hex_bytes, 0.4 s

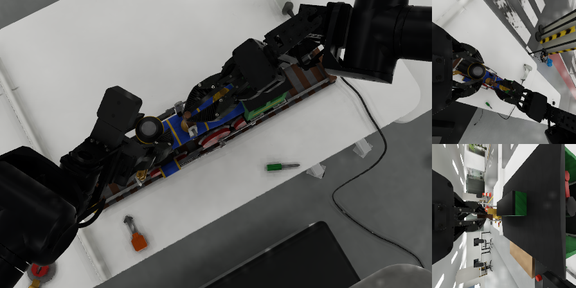R -38 890 245, -76 49 -43, 49 1 -87, 12. L -110 899 221, 29 81 50, 86 0 -51, 49. Camera 1101, 0 98 21, 100 0 0

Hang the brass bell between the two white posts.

7F77BD7FE7EE7FE7F5E8A800800800800800800F0C
